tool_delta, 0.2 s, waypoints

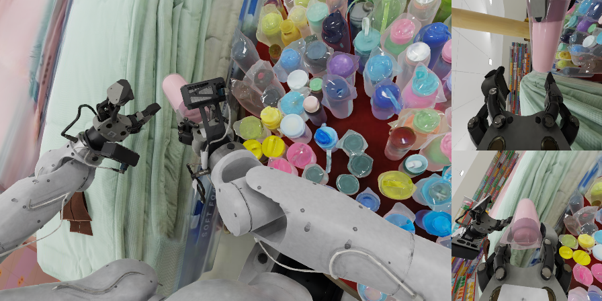R -303 463 181, -63 24 74, 66 66 36, 55. L -410 436 218, 78 10 62, 3 98 -21, 75. Camera 977, -43 88 18, 90 44 0

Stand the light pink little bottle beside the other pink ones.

R462522451483479479481 L487467458499499500501
